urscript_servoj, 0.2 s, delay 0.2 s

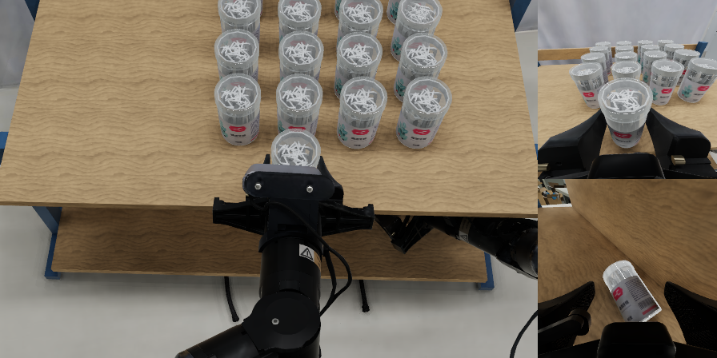R joints -5 117 -50 -63 -47 20, 443 -191 88, 65 60 -46, 72 -69 12, 99. L joints -63 100 -85 72 57 -89, 351 -24 335, 93 -8 -35, -9 -100 -1, 48. Camera 5 20 989, 45 -2 -89, -5 -100 0
servoj([-0.0912, 2.0363, -0.8722, -1.0958, -0.8273, 0.3446]) # right
rq_move(2) # right
servoj([-1.1032, 1.7486, -1.4850, 1.2504, 0.9929, -1.5472]) # left
rq_move(131) # left

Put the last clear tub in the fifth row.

servoj([-0.0439, 2.0977, -0.9291, -1.0298, -0.7997, 0.3133]) # right
rq_move(1) # right
servoj([-1.0676, 1.7777, -1.4783, 1.2840, 0.9266, -1.5887]) # left
rq_move(239) # left
